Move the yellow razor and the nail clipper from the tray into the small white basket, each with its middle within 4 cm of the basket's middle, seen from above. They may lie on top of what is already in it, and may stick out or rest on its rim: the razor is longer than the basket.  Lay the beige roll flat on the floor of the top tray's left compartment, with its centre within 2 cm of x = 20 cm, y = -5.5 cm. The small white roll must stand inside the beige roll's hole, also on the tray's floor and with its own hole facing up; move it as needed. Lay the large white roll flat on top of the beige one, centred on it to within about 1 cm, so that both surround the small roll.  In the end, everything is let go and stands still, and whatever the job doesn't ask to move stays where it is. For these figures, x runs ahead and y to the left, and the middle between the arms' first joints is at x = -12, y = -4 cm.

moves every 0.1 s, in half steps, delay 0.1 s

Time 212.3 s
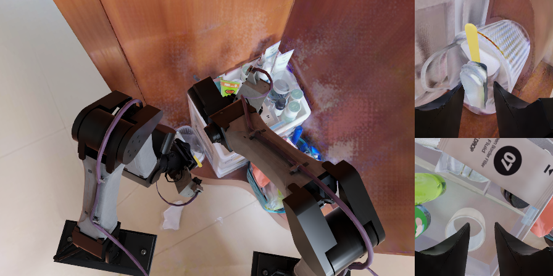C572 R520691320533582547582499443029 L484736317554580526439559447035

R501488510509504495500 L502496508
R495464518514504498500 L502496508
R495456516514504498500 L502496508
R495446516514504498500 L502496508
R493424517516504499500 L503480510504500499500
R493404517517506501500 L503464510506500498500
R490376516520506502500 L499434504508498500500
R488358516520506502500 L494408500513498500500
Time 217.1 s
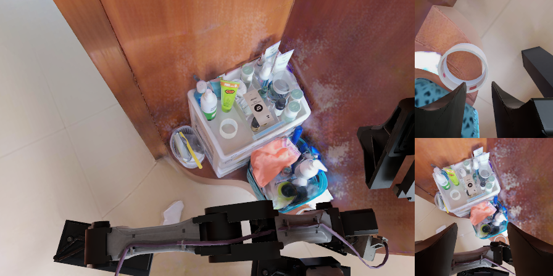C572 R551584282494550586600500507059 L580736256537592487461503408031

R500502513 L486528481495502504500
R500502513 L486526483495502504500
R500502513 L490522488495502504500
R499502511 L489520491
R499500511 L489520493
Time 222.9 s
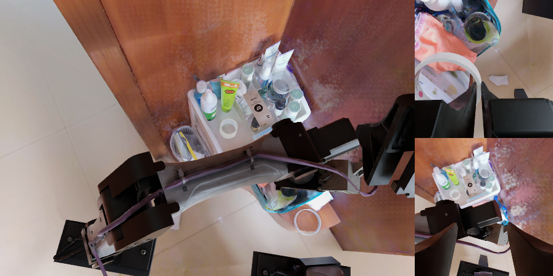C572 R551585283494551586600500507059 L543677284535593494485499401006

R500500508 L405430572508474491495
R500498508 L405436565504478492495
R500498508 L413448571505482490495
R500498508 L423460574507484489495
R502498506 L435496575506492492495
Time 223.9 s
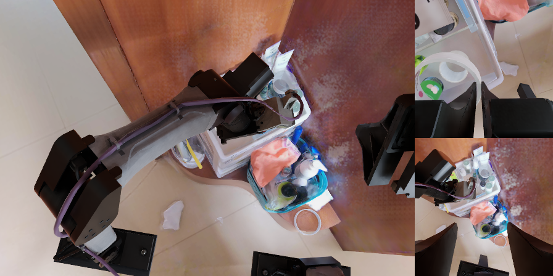C572 R551585283494551586600500507059 L517679310539592504509500400006

R500498508 L489514512
R502498508 L490504514
R500498508 L497502503
R500498506 L506500492499502498495
R500498506 L504498492
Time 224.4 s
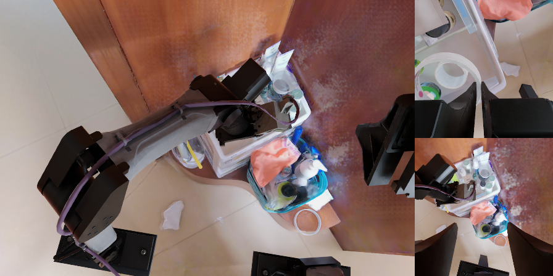C572 R551585283494551586600500507059 L517683310538592503508500400006

R502498506 L503494497
R500498508 L501494497
R500498508 L502492499
R500498506 L502492499
R500498506 L502492499
R502498506 L502492499
R502498508 L502492499
R500500508 L502492499
R500498506 L502492499
R500498506 L502492499
R500500508 L502492499
R500498508 L502492499
R500498508 L500500500
R500498508 L500508500
R500498506 L497522503
R500498506 L494534506503498501495
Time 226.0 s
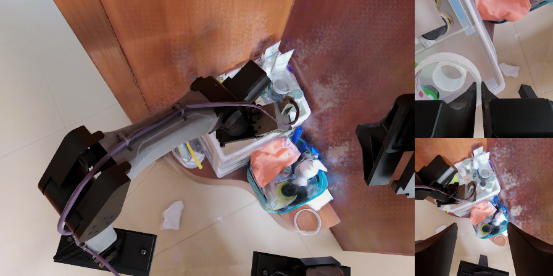C572 R551585283494551586600500507059 L517684310539592503507500400006

R500498506 L488540508
R500498508 L485544511502498506495
R500498508 L483544512502498508495
R500498506 L481542514504498507495
R500498506 L481536514504498507495
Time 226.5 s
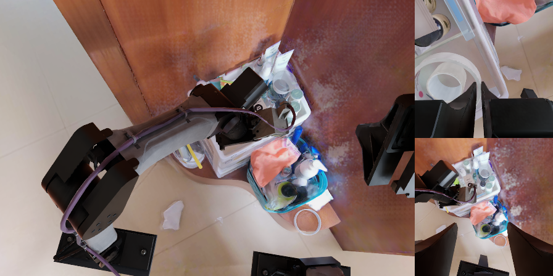C572 R551585283494551586600500507059 L517689310540592503507500400006

R500498506 L480532517504498507495
R500498508 L491530505499500504495
R500498508 L501528491496500501495
R500498506 L501522491
R500498506 L498516492
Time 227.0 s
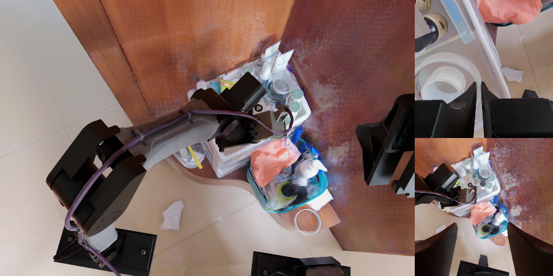C572 R551585283494551586600500507059 L517694310539592504507501400006

R500498506 L497512497498500501514
R500498508 L497512497498500501510
R500500508 L497512499498500501507
R500498506 L497510499
R500498506 L497510499
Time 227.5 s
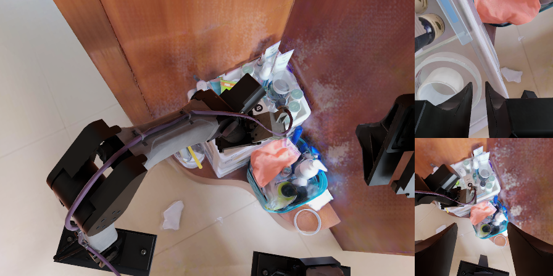C572 R551585283494551586600500507059 L517695309540592503507500400015

R500500508 L496510499
R500498506 L496510499
R500498508 L501492510502500499500
R500500508 L507472521505500496500
R500498506 L507456523506500494500
R500498506 L512442526510500493500
R500500508 L509424522510500493500
R500498508 L506406519510500491500
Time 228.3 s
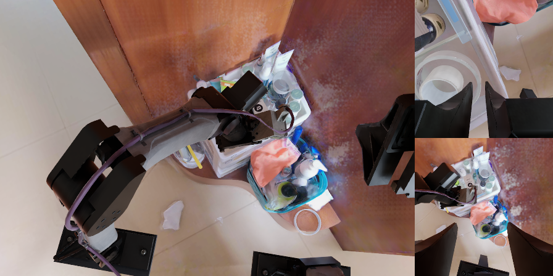C572 R551585283494551586600500507059 L517692309538592501507499400015

R500500508 L508374520512500490500
R500498508 L511352522513500488500
R500498506 L523362501517498488500
R500498506 L530382476518498490500
R500498506 L533400450515496493500
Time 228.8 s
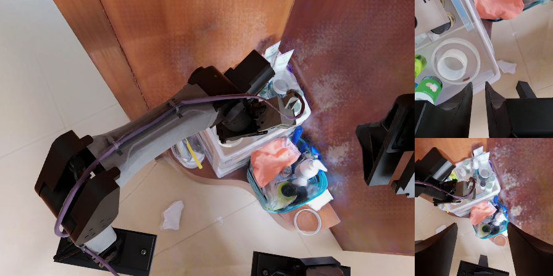C572 R551585283494551586600500507059 L518674308539592502507499400015

R500498506 L534408441511494495500
R500498508 L567452446511504495500
R500498508 L601494447509514495500
R500498506 L621522439507526496506
R500498506 L624544434504530501506
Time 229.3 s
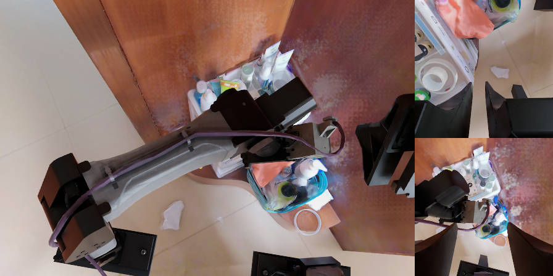C572 R551585283494551586600500507059 L532666292541591501497502400016

R500498506 L620542429503532501513
R502498508 L623532426501536496509
R502498508 L626530427503536495505
R500498506 L623536426503536495500
R500498506 L616554430503530495500
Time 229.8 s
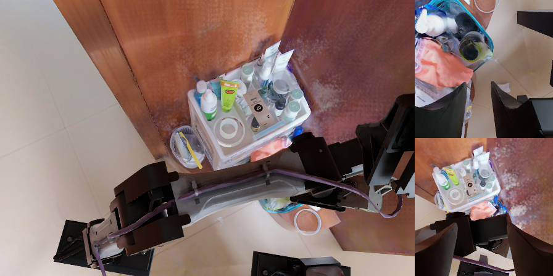C572 R551585283494551586600500507059 L557677274538592490472501404030

R500498506 L612568436503526495500
R502498508 L600588452505514496500
R502498508 L591602463507504496500
R500498506 L573606473508498498500
R500498506 L561604481506494498500
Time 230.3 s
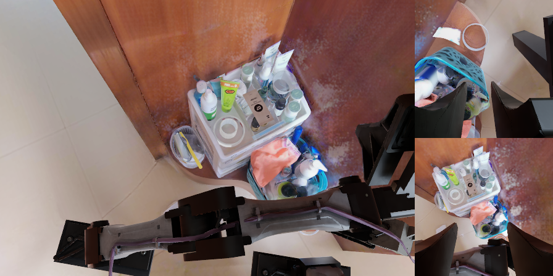C572 R551585283494551586600500507059 L577695260537591484458501409030

R500498506 L537612491505494503500
R500498508 L516624499504494505500
R500498508 L506624505506494505500
R502498508 L497624505506494505500
R502498506 L481628506504496507500
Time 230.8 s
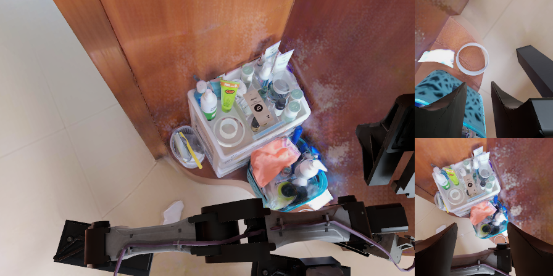C572 R551585283494551586600500507059 L584718256538591485459502409030

R502498506 L470632505504496507500
R500498506 L464614505505496509500
R500500508 L462596506505496509500
R500498508 L473568506504498507500
R500500508 L477554507506498505500
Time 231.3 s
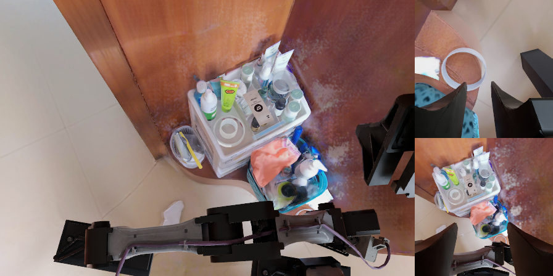C572 R551585283494551586600500508059 L581738255537592486460502408030

R500498508 L482542510505498503500
R500498506 L483536512506498505500
R500498508 L484532501502500506500
R500498506 L484532490497500505500
R500498506 L484530490
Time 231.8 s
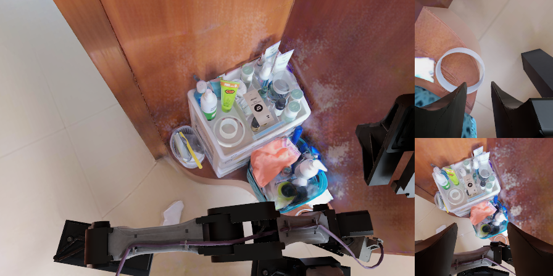C572 R551585283494551586600500508059 L579742255537592486460502408030

R500498506 L485526492
R500498508 L487524498
R500498508 L488522502
R500498506 L488524502
R500498506 L488522502
R500498506 L488524502
R500498508 L488524502
R502500508 L488522502
R502498508 L488524502
R500498508 L488524502
R500498508 L488522502
R500498506 L488522502
R500498506 L481544519
R500498506 L477560532503500501500
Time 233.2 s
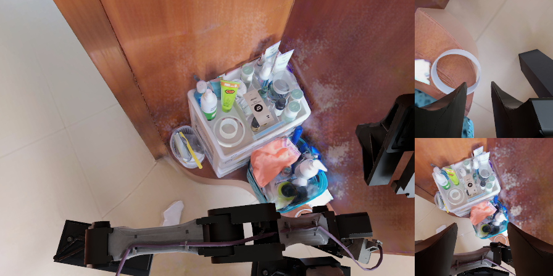C572 R551585283494551586600500508059 L579742254537591484460501409030

R500498508 L472562532
R500498508 L483560533503500503500
R502498506 L504550532504498499500
R502498506 L513536527505498496500
R500498506 L512524517503500497500
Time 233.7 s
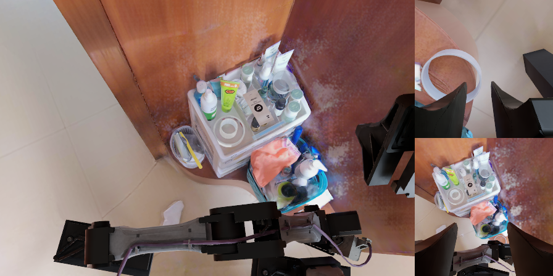C572 R551585283494551586600500508059 L577752255537592484459501409030

R500498508 L508512512
R502500508 L507510508501500497500
R502498506 L499514504
R500498506 L492518500501500502500
R500500508 L489522499499500504500
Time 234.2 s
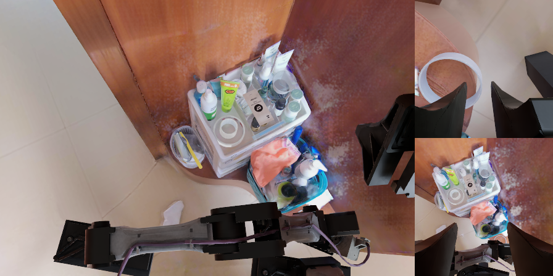C572 R551585283494551586600500508059 L577753255537591484459501409030

R500498508 L485524498
R500498508 L483526499
R500498508 L485524498
R500498506 L484522501
R500498506 L485520500
R500498506 L485520500
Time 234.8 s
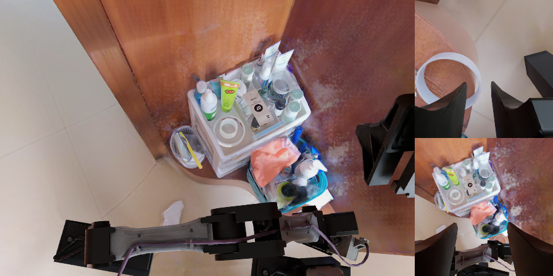C572 R551585283494551586600500508059 L577754255537592484459501409030

R500498508 L487518500
R500498508 L490518501
R500498506 L490516501
R500498506 L492514500
R500498506 L494510502
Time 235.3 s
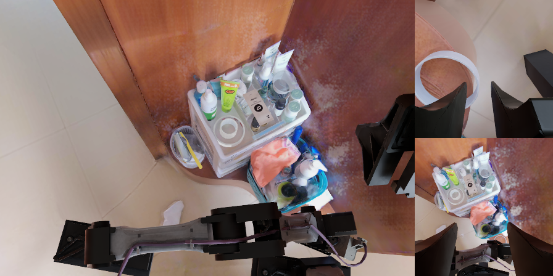C572 R551585283494551586600500508059 L576755255536592484459500409030

R500498508 L494510502
R500500508 L494510502
R502498506 L494508502
R502498506 L496506501
R500500508
R500498508
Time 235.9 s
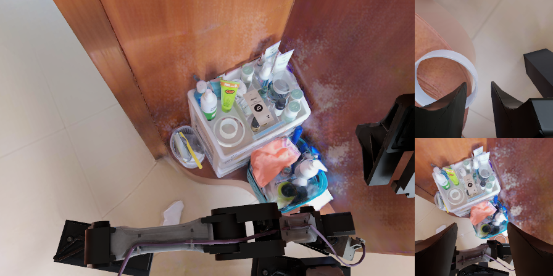C572 R551585283494551586600500508059 L575756255536592484459500409030

R500500508
R500498508
R500498506
R500498508
R500498506
R500498506
R500498506
R500498508
R500498508
R500498506
R500498506
R502498506
R502498508
R500500508
R500498506
R500498508
R502500508
R502498506
R500498508
R500500508
R500498508
R500498506
R500498508
R502498506
R502498506
R502498506
R500498508
R500498508
R500498506
R500498506
R500498506
R502498508
R502498508
R500498506
R500498506
R500498506
R502498508
R502500508
R500498506
R500498506 L502500499500500500470
R500500508 L500500500500500500470
R502498508 L500498500500500500488
R500498508 L500500500
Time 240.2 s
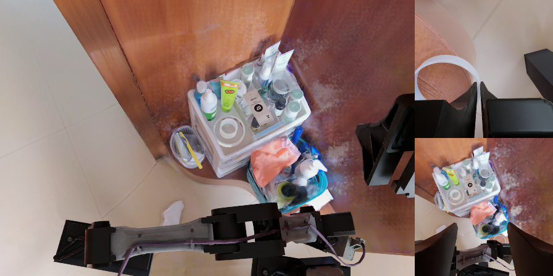C572 R551585283494551586600500508059 L575756255536592484460500409004

R500498508
R500498506
R502498506 L506474500
R502498506 L513448500499500498497
R500498508 L515420502
R500500508 L517392501500500494497
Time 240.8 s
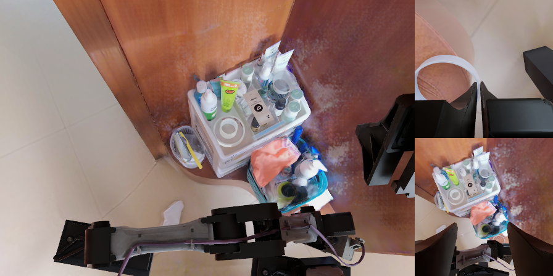C572 R551585283494551586600500508059 L574756255533593484460499409004

R500498506 L551340509502500485497
R500498506 L583300516502500479497
R500500508 L587284517503500476497
R500498508 L578280515503500476497
R500498508 L546280521502500480497
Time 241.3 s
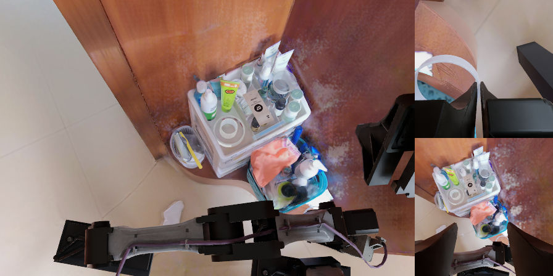C572 R551585283494551586600500508059 L579735255532593484460498409004

R500498508 L528284529504502480497
R502498506 L493302538503502484497
R502498506 L465318549503500489497
R500498506 L443326558501500491497
R500498508 L425340561500498494497
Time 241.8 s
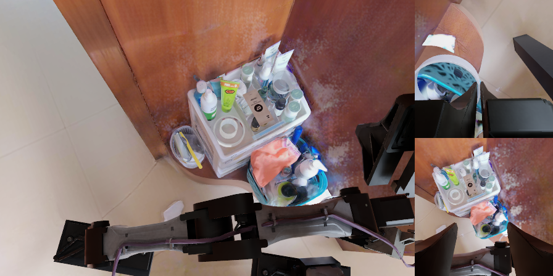C572 R551585283494551586600500508059 L578703259534593485460500408004

R500498508 L413358565500494494497
R500498506 L402372568500490492497
R500498506 L389392581502478493497
R502498506 L381408590504468492497
R500498508 L376424593505464494497
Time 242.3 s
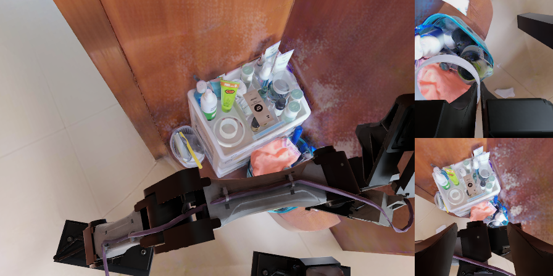C572 R551585283494551586600500508059 L560682274536593490470501405004

R500500508 L374432592505462494497
R500498506 L378440580503466497497
R500498506 L383446568503468497497
R500500508 L391450559501474496497
R502498508 L393454554499480496497
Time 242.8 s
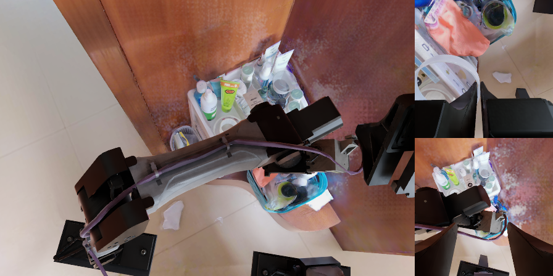C572 R551585283494551586600500508059 L537672292538593500493503400004

R502500508 L403466558500482494497
R500498508 L414478559500486492497
R500500506 L428516558498494494497
R500498508 L439546561497498497497
R500498508 L457556537
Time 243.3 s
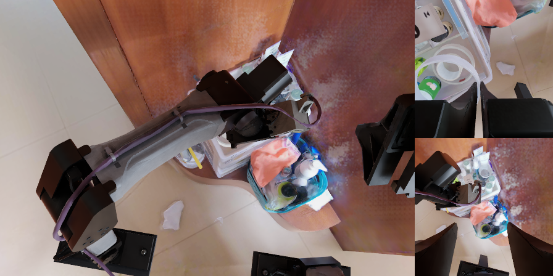C572 R551585283494551586600500508059 L522670306538592506509502400004

R500500508 L473560515496508499497
R502498506 L484556497494508502497
R502498506 L485548492494508502497
R500500508 L486532494496504501497
R500498508 L484524495
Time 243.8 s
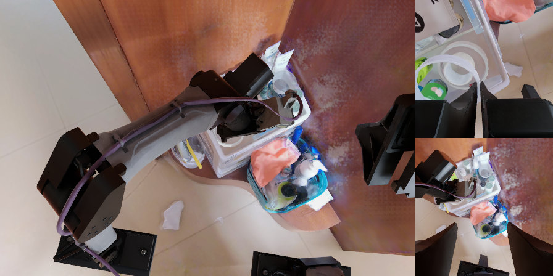C572 R551585283494551586600500508059 L518680312538592506508503400004

R502498508 L491520484494502500497
R502498508 L498520473492502500497
R502498506 L499516475491502499497
R500498506 L497514478491502499497
R500498506 L496512480494502500497
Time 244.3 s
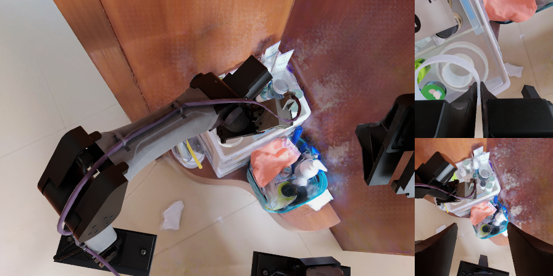C572 R551585283494551586600500508059 L517681312539592506508503400004

R500500508 L496512480494502500497
R500498508 L496512480494502500497
R500498506 L495512483494502500497
R500498506 L494512481494502500497
R500498506 L497512482494502500497
R500498506 L496512480494502500497
R502498506 L497512482494502500497
R502498508 L495512483494502500497
R500498508 L495512483494504500497
R500498506 L497512482494504500497
R500498506 L497510482494504500497
R502498506 L495510483
R502498508 L495508483
R500498508 L495508483
R500498506 L495508483
R500498506 L495508483
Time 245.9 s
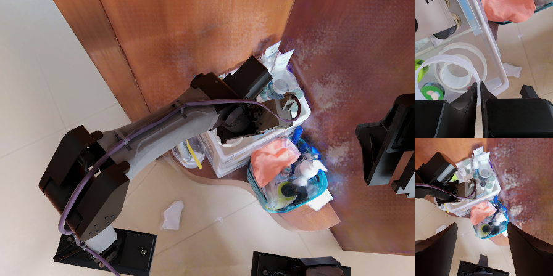C572 R551585283494551586600500508059 L517682311539592505509501400004

R502498506 L495506485
R502498508 L499502490
R500498508 L501498496
R500498506 L501494497
R500498506 L502494499
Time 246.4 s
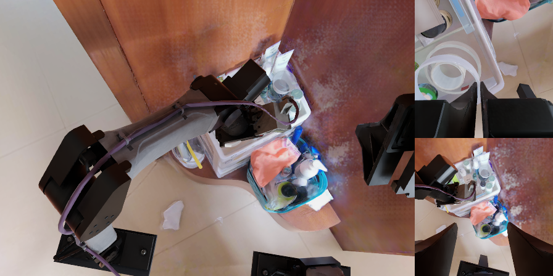C572 R551585283494551586600500508059 L517684309538592502508498400004

R500498506 L500494500
R500498506 L500494500
R502498508 L500494500
R502498508 L500494500
R502498506 L500494500
R499498504 L500494500
R500498506 L500494500
R500500508 L500494500
R500498508 L500496500
R500498508 L500496500
R502498508 L502494499
R502498506 L503494501
R502498506 L503494501
R500498506 L501494502
R500500508 L501494502
R500498508 L498504507504498501497
R500500508 L496516514508496504497
R500498506 L496522514508496504497
R500498506 L495526512508496504497
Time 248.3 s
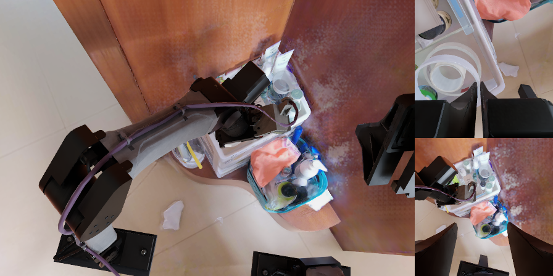C572 R551585283494551586600500508059 L517685310538592502507500400004

R500498508 L492530509504496505497
R502498506 L490528509502498506497
R502498506 L493526511
R502498506 L497524505501498502497
R502498508 L499524498496498501497
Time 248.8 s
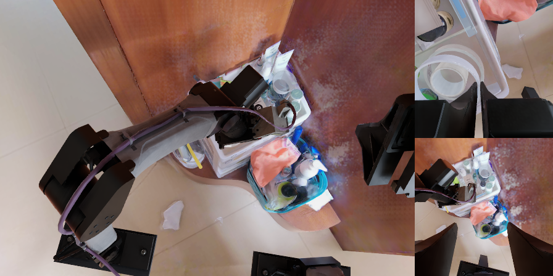C572 R551585283494551586600500508059 L517688310539592505507502400004

R500500508 L502522493494500502497
R500498506 L505518494
R500498506 L505518496
R502500508 L503518497
R502498506 L501518497
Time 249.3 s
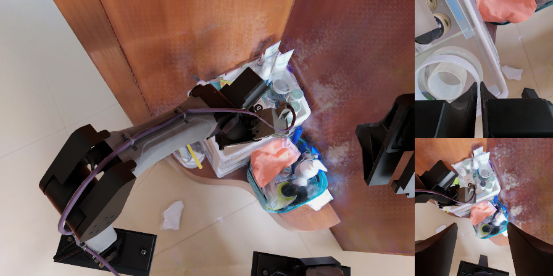C572 R551585283494551586600500508059 L517689310540592504507501400004

R500498508 L499518498
R500500508 L500518500
R502498506 L500518500
R500498506 L502516499
R500500508 L500518500
R500498508 L500516500
R500500508 L500518500
R500498508 L502518499
R502498508 L500518500
R502498508 L500518500
R500498506 L500518500
R499498504 L500518500
R500498506 L500518500
R502500508 L500516500
R502500508 L500510500
R500498508
R499500509
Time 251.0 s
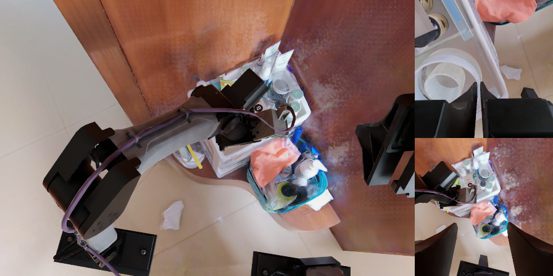C572 R551585283494551586600500508059 L517690309539592503507500400004

R500498508
R502498506
R502498506
R502498506
R500498508
R500498508
R500498506 L500502500498498501517
R502498506 L500502500498498501517
R502498506 L500500500500498500513
R502498506 L503490501
R500500508 L503486503
R500498508 L501486502
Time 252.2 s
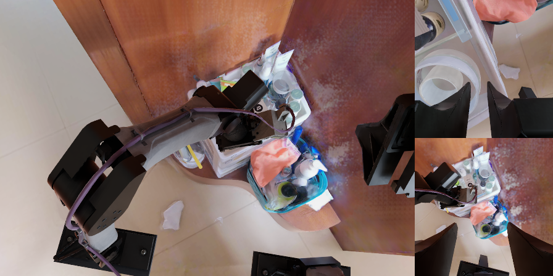C572 R551585283494551586600500508059 L517692309538593502508499400020

R500500508 L502472514505500496500
R500498508 L505458528508500493500
R500498506 L506438527510502491506
R500498506 L509418529513502488506
R500498506 L506408525513502488500
R502498506 L505398522513502489500
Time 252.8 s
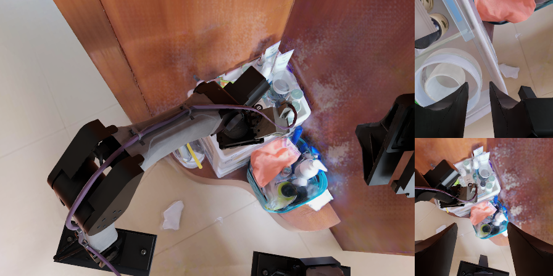C572 R551585283494551586600500508059 L517690310537593501508498400026

R502498506 L505378522515502487500
R500500508 L507366521516500484500
R500498508 L505356511517500486505
R502498508 L506354498518498490505
R502498508 L501356477518498490516
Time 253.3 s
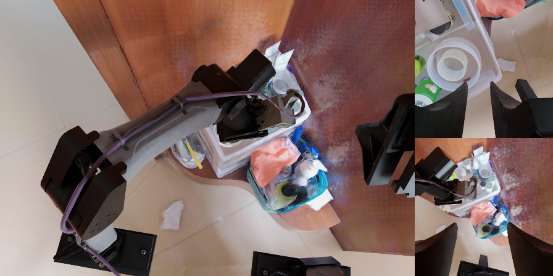C572 R551585283494551586600500508059 L517677310536593500507497400028

R502498506 L496360461520496490514
R499498504 L485394446514498491524
R500498506 L474428443511496495517
R500500508 L471450453510496497509
R500500508 L468464458508496500500
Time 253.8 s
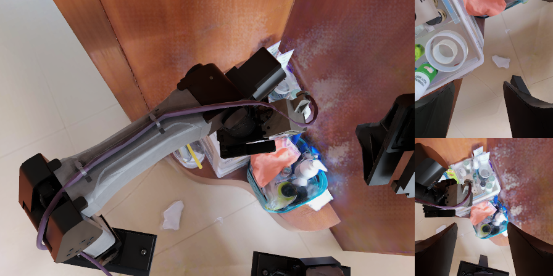C572 R551585283494551586600500508059 L517660301538592503507501400060

R500500508 L473468473508496500500
R500500508 L475468481508496498500
R501500510 L487480485503498497500
R502500508 L499494484499500496500
R502498508 L498494486
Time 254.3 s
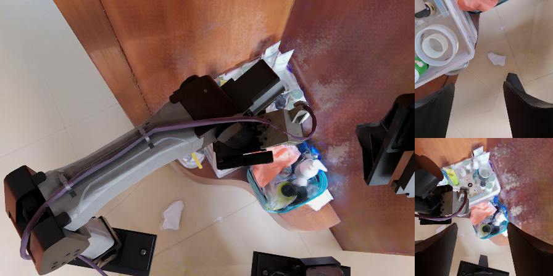C572 R551585283494551586600500508059 L515659296537593503508500400060

R500498508 L499490490
R500498506 L496488493
R502498506 L496486495
R502498506 L496486495
R500498506 L496486495
R500500508 L496486495
R500498508 L496486495
R500498508 L496486495
R500498506 L495486497
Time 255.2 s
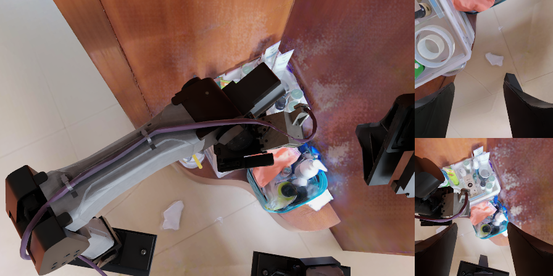C572 R551585283494551586600500508059 L515660294538593502508499400060

R502498506 L497486497
R502498506 L497488497
R500498506 L495488497
R500500508 L496486499
R500498508 L497486499
R500498508 L497486499
R500498506 L497486499
R502498506 L498486501
R502498506 L498486501
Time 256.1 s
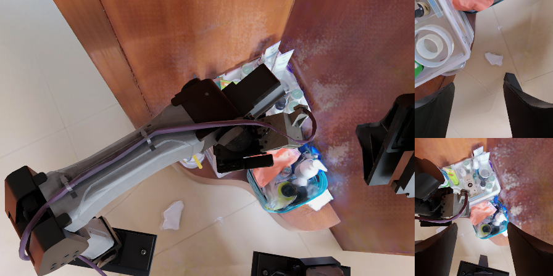C572 R551585283493551586600500508059 L515660294537593502507499400060

R502498506 L498488501
R500500508 L498490501
R500500508 L498490501
R500500508 L498492501
R501500510 L498494501
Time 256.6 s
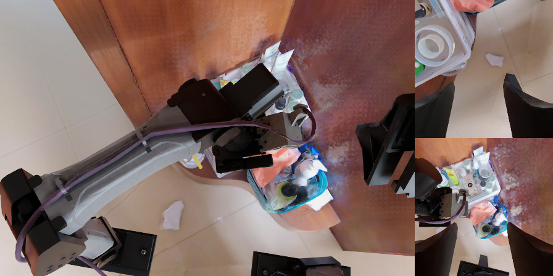C572 R551585283493551586600500508059 L515659294539592502507500400060

R501500510
R502500508
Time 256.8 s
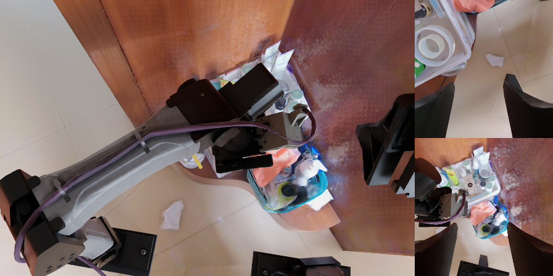C572 R551585283493551586600500508059 L515658294539592503507500400060

done
